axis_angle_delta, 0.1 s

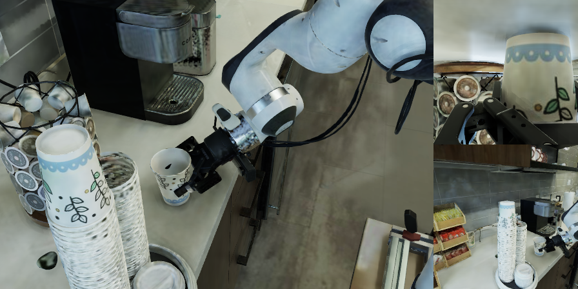R 583 -39 54, 58 70 -42, -77 64 0, 75. Camera 206 526 763, 32 -68 -66, -91 -42 0

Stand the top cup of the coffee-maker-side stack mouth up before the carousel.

position: 0.0 0.0 0.0; rotation: -0.42 -0.74 0.53 0.6; gripper: 7.5
